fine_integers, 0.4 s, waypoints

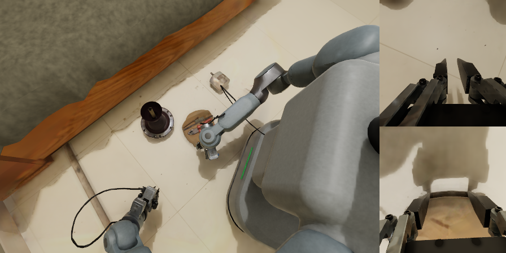R 246 -36 16, 3 -5 -100, 79 61 -1, 60. L 380 272 160, 0 -50 -87, -100 0 0, 17. Camera 252 174 1056, 11 -27 -96, -92 -40 0
24570,-3627,1627,13688,27779,-505,5996,37954,27249,16001,19310,-19231,5132,1694

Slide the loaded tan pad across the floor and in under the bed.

34723,-16890,1557,12126,26032,-1811,5962,37961,27236,15996,19323,-19230,5142,1808
